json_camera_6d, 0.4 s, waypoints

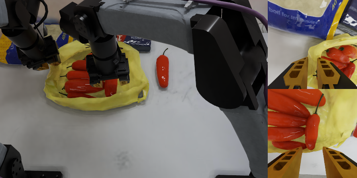R -63 -19 607, 2 51 86, 99 -10 4, 46. L -248 -76 655, 6 33 94, 94 -35 6, 17. Camera 570, -1 -54 -84
{"right": {"position": [-0.063, -0.019, 0.607], "rotation": [-0.110, -0.857, 0.504, 0.994, -0.105, 0.038], "gripper": 0.046}, "left": {"position": [-0.248, -0.076, 0.655], "rotation": [-0.345, -0.880, 0.327, 0.936, -0.346, 0.057], "gripper": 0.017}}

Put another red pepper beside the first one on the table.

{"right": {"position": [-0.070, -0.013, 0.634], "rotation": [-0.137, -0.862, 0.488, 0.991, -0.116, 0.074], "gripper": 0.046}, "left": {"position": [-0.248, -0.076, 0.655], "rotation": [-0.345, -0.880, 0.327, 0.936, -0.346, 0.057], "gripper": 0.009}}
